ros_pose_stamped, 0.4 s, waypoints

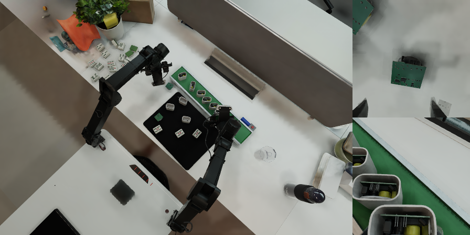R 563 -108 77, 60 53 -60, 67 -74 2, 46. L 520 309 70, 16 6 -99, -78 62 -9, 54. Camera 208 -118 1071, 18 16 -97, 68 -74 0
right_pose: {position: {x: 0.5634, y: -0.1078, z: 0.0771}, orientation: {x: -0.832, y: -0.328, z: -0.421, w: 0.152}}
right_gripper: {position: 0.0461}
left_pose: {position: {x: 0.5201, y: 0.3090, z: 0.0698}, orientation: {x: -0.435, y: 0.896, z: -0.009, w: 0.085}}
left_gripper: {position: 0.0539}

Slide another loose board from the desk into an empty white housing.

right_pose: {position: {x: 0.5669, y: -0.1088, z: 0.0760}, orientation: {x: -0.832, y: -0.324, z: -0.425, w: 0.147}}
right_gripper: {position: 0.0347}
left_pose: {position: {x: 0.5250, y: 0.3151, z: 0.0637}, orientation: {x: -0.369, y: 0.926, z: 0.008, w: 0.081}}
left_gripper: {position: 0.0542}
